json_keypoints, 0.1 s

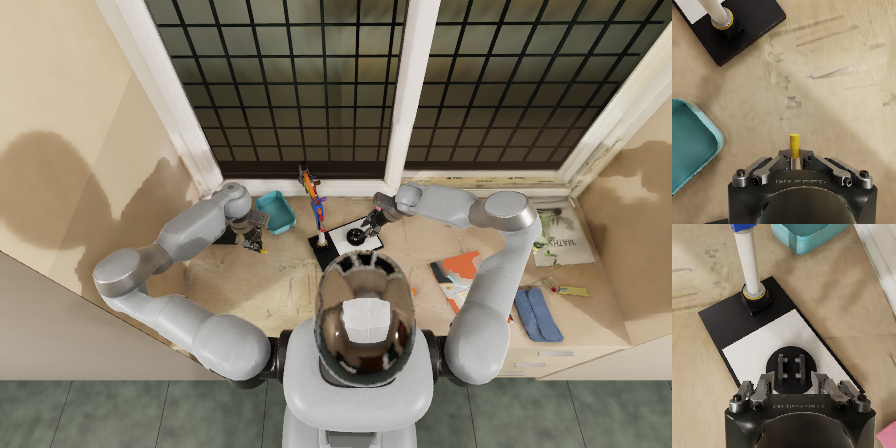R 542 -42 69, 9 50 -86, 99 -16 1, 44. L 440 316 121, -2 -8 -100, -98 21 0, 11. Camera -151 26 1309, 50 2 -86, 0 -100 -2
{"right": {"points": [530.9, -102.0, 172.6, 510.1, -37.3, 68.7, 573.1, -47.6, 69.3]}, "left": {"points": [441.8, 326.0, 240.2, 424.5, 319.3, 120.6, 455.0, 312.6, 120.7]}}

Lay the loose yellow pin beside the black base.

{"right": {"points": [530.9, -101.7, 172.7, 510.1, -37.1, 68.8, 573.0, -47.4, 69.3]}, "left": {"points": [434.5, 294.0, 243.4, 421.8, 287.6, 123.8, 440.7, 281.1, 123.8]}}
